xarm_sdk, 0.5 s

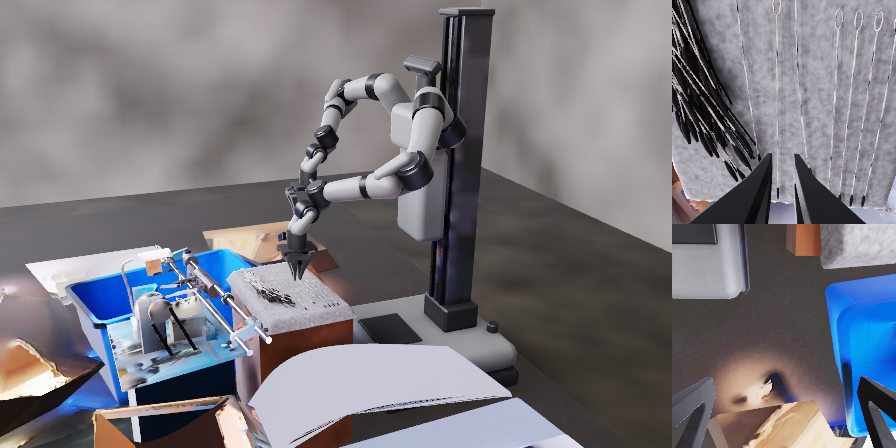R 309 -171 139, 2 1 -100, 100 3 2, 89. L 442 155 62, 2 1 -100, -100 -7 -2, 13. Camera 888 1776 830, -31 -89 -34, -94 33 0
right.set_servo_cartesian([308.8, -170.5, 139.3, 179.1, -0.5, 91.8])
right.set_gripper_position(845)
left.set_servo_cartesian([442.1, 155.3, 61.8, -178.6, 0.6, -85.9])
left.set_gripper_position(124)

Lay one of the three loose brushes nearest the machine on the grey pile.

right.set_servo_cartesian([309.8, -168.5, 140.3, 179.1, -0.5, 91.8])
left.set_servo_cartesian([448.0, 142.8, 33.1, -179.7, -0.1, -86.0])
left.set_gripper_position(131)
